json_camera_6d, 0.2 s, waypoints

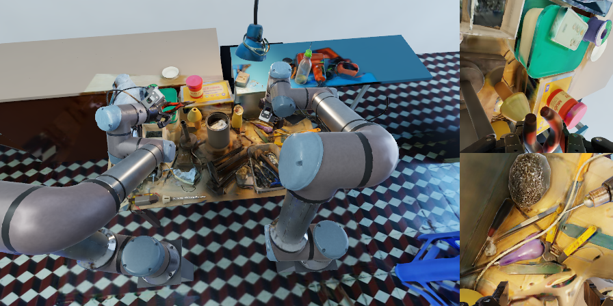R 180 -139 1100, 0 50 86, 52 74 -43, 87. L -251 -187 990, 41 -27 87, -30 -94 -15, 43. Camera 1006, -1 -50 -86
{"right": {"position": [0.180, -0.139, 1.100], "rotation": [0.855, -0.446, 0.265, 0.519, 0.740, -0.429], "gripper": 0.087}, "left": {"position": [-0.251, -0.187, 0.990], "rotation": [-0.859, 0.200, 0.471, -0.300, -0.943, -0.148], "gripper": 0.043}}

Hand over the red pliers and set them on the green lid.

{"right": {"position": [0.192, -0.143, 1.113], "rotation": [0.851, -0.495, 0.178, 0.520, 0.738, -0.430], "gripper": 0.088}, "left": {"position": [-0.264, -0.198, 1.004], "rotation": [-0.802, 0.374, 0.465, -0.432, -0.902, -0.019], "gripper": 0.003}}
